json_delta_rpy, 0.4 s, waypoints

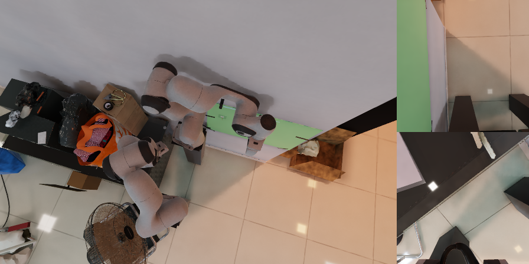R -224 51 99, 12 -17 -98, 62 78 -6, 29. L 326 250 495, -2 1 -100, 0 -100 -1, 78. Camera 139 -104 1561, -9 28 -96, 96 28 0

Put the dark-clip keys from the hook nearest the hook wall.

{"right": {"position": {"x": -10.3, "y": 14.5, "z": -8.6}, "rotation": {"roll": 0.6, "pitch": 0.1, "yaw": 2.1}, "grip": 0.34}}
